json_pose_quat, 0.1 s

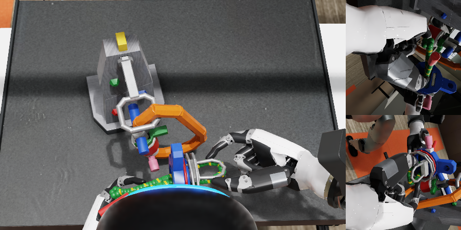R 222 -64 203, -18 97 -13, 93 12 -36, 35, tips 5 75 184, -5 128 180, -14 82 116, -32 84 115, -51 89 116. L 194 38 178, 40 -63 67, -90 -13 41, 31, tips -3 -74 184, -12 -123 179, -21 -81 116, -38 -83 114, -56 -87 113. Camera 2 17 861, 42 -3 -91, -1 -100 3
{"right": {"position": [0.222, -0.064, 0.203], "rotation": [0.574, -0.580, -0.480, -0.322], "gripper": 0.035, "thumb": [0.005, 0.075, 0.184], "index": [-0.005, 0.128, 0.180], "middle": [-0.014, 0.082, 0.116], "ring": [-0.032, 0.084, 0.115], "little": [-0.051, 0.089, 0.116]}, "left": {"position": [0.194, 0.038, 0.178], "rotation": [0.653, 0.399, -0.083, 0.638], "gripper": 0.031, "thumb": [-0.003, -0.074, 0.184], "index": [-0.012, -0.123, 0.179], "middle": [-0.021, -0.081, 0.116], "ring": [-0.038, -0.083, 0.114], "little": [-0.056, -0.087, 0.113]}}

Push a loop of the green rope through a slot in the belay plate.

{"right": {"gripper": 0.010, "index": [-0.005, 0.127, 0.180]}, "left": {"position": [0.192, 0.046, 0.170], "rotation": [0.648, 0.403, -0.079, 0.641], "gripper": 0.038, "thumb": [-0.003, -0.075, 0.183]}}
